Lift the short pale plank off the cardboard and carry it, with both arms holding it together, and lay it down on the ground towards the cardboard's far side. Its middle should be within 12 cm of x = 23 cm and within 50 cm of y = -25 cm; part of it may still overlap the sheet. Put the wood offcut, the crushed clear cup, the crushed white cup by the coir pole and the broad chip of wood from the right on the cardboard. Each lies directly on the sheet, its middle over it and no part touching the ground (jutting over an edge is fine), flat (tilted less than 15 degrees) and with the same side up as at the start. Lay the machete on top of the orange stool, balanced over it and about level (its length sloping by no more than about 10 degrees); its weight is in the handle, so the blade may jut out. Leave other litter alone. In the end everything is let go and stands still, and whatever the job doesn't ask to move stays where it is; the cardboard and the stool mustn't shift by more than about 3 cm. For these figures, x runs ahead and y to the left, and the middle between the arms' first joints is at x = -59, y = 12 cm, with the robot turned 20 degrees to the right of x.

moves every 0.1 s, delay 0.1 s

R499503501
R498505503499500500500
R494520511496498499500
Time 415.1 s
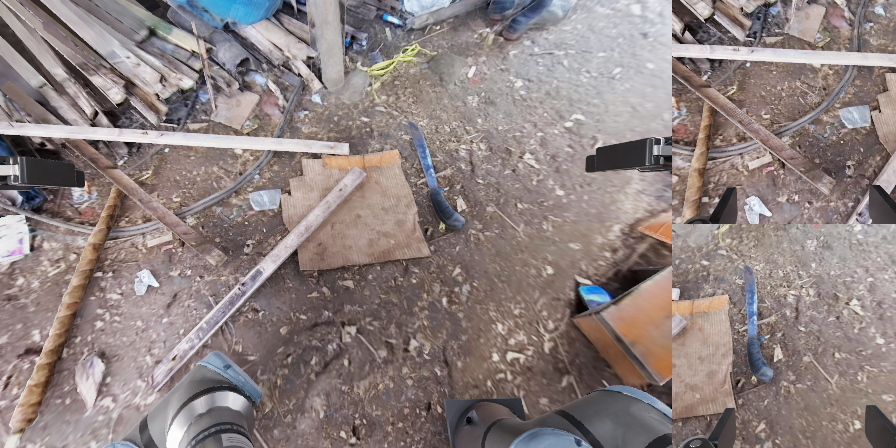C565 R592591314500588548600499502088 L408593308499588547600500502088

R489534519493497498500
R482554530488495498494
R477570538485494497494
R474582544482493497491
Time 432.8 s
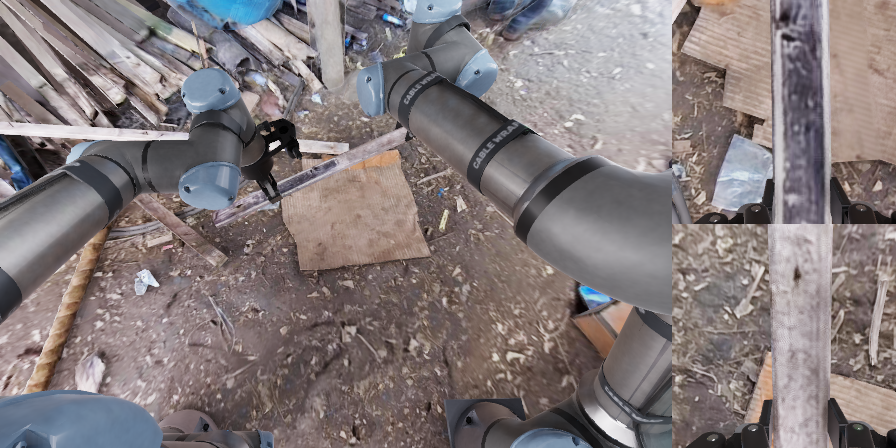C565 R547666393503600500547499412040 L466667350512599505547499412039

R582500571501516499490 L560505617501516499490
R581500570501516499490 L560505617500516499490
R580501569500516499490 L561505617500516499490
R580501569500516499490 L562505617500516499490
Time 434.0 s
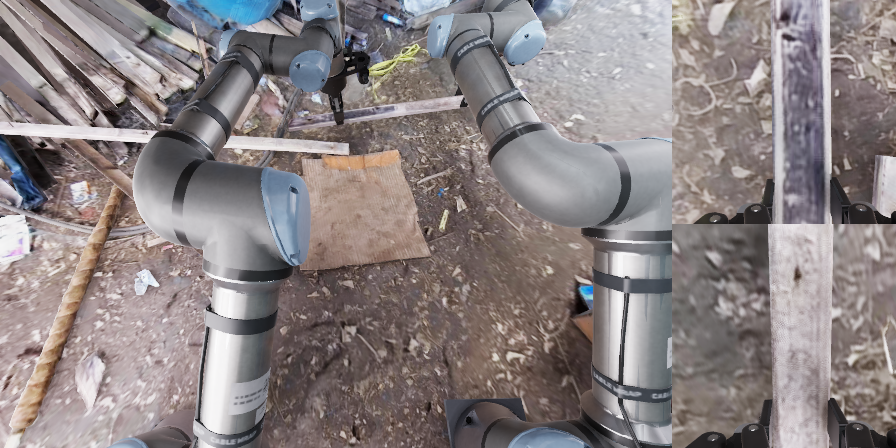C565 R594681434504600500516500401040 L503684420514599502516499401039

R504529503 L502530504
R503520501 L501520502
R502512501 L500512501
R502508500 L500508500
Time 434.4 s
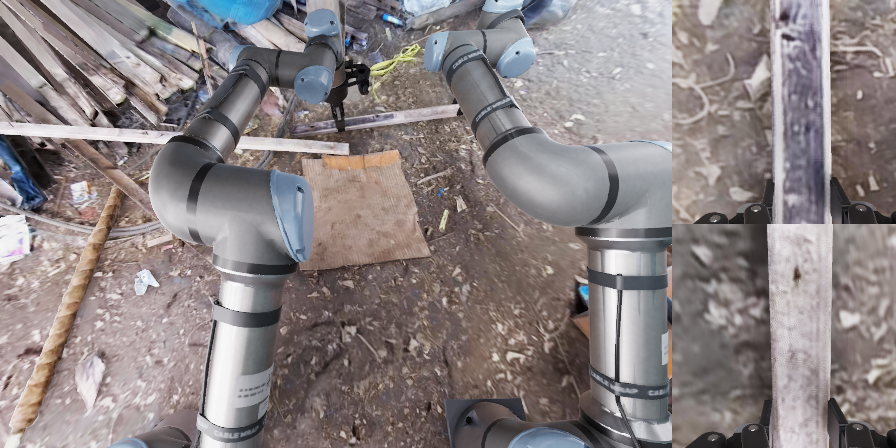C565 R595689435504600500515500401040 L504692421514599502515500401039

R501505500 L499504500
R501502500 L499503499
L499503499
L499503499
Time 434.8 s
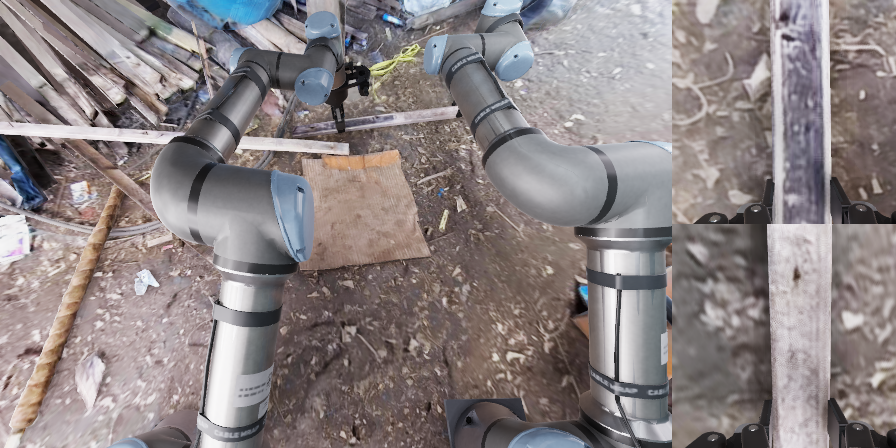C565 R595691435504600500515500401040 L504693421514599502515500401039

L499502499
L499502499
L499502499
L499502499
R501499500500500500520 L499502499500500500520
R501499500500500500520 L499502499500500500520
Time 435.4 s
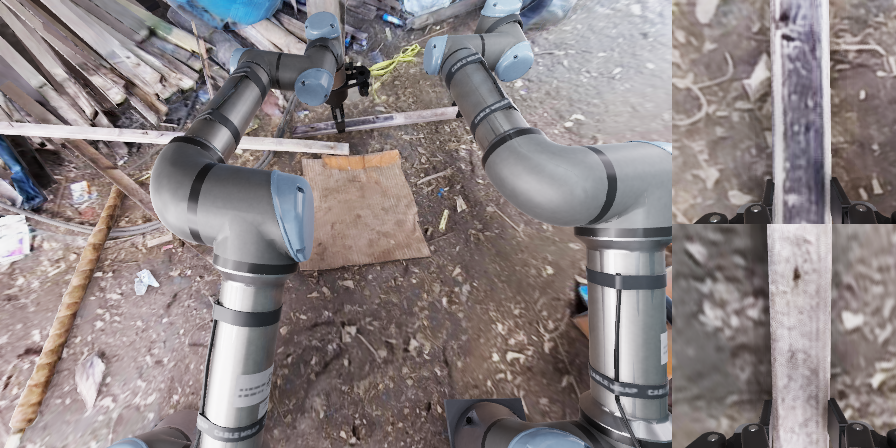C565 R595691435504600500515500401040 L504693421514599502515500401039

R501499500500500500520 L499501499500500500520
R501498501500500500520 L499501499500500500520
R500496500500500500514 L499496500500500500519
R499493500 L499492501
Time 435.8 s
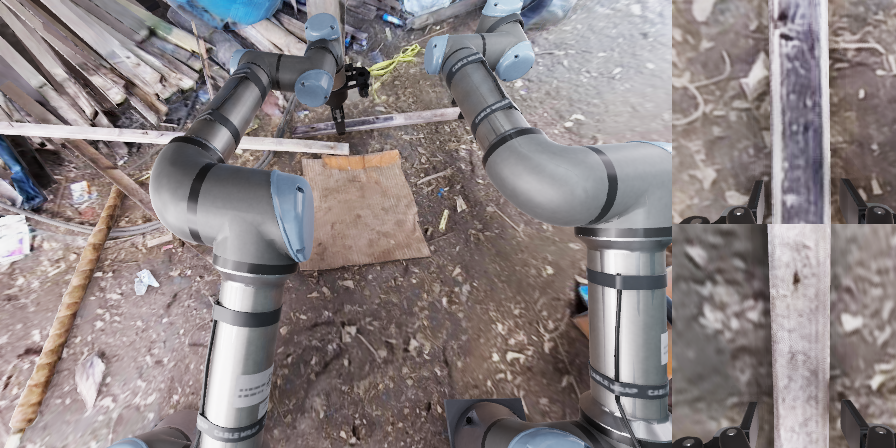C565 R595691435504600500514500401060 L504694421514599502515500401059

R499478498500499500500 L499473501
R499463496500498500500 L500454501
R496454474500487500500 L489434490501503500500
R494450451500476500500 L479421478501505501500
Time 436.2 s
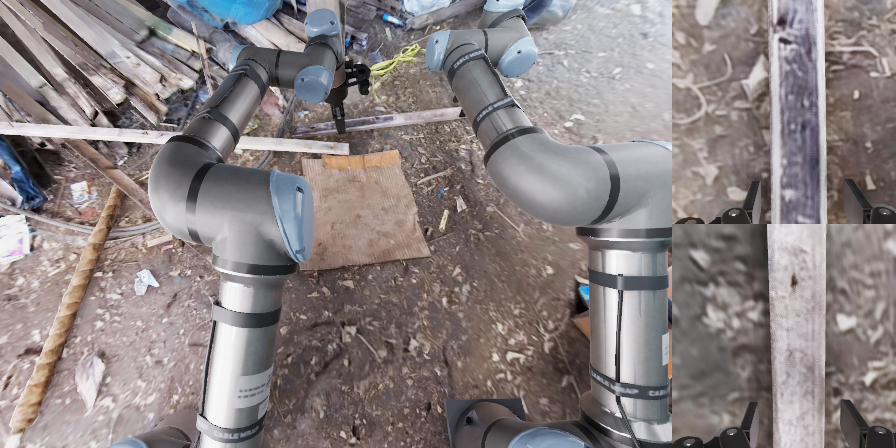C565 R595687435504600500515500401060 L504690421514599501514499401059

R491461427499465501491 L460430458502510501500
R488472409499457501491 L444443441502514502500
R487483398498452501487 L432462428502517503500
R486491391498450501487 L426476420502519503500
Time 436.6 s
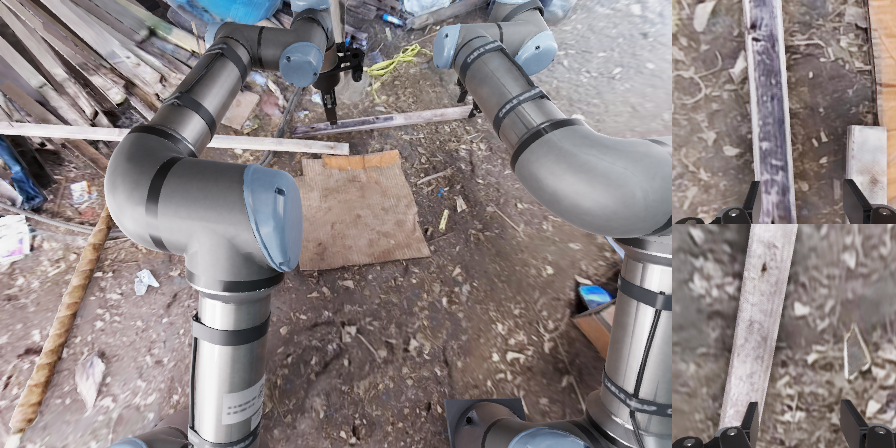C565 R594677420504600501539499408056 L496674413513599501507500400059

R486496388498448502491 L422486415502520503500
R486498387498448502491 L420492413502520503500
R486500388499448502490 L420495412502520503500
R486501388499448502491 L420497411502521503500
